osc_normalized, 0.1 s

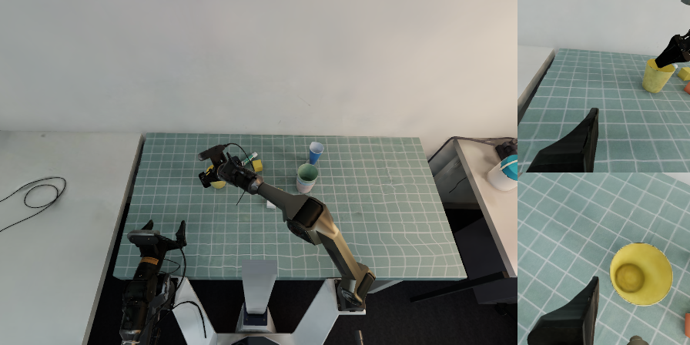R 390 139 118, 48 30 -82, 53 -85 0, 99. L 174 280 152, 94 -9 -32, -6 -99 11, 100. Camera -143 -9 1022, 51 0 -86, 1 -100 0

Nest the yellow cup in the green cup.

[0.029, 0.017, -0.009, 0.000, 0.000, 0.000, -1.00, 0.000, 0.000, 0.000, 0.000, 0.000, 0.000, -1.00]
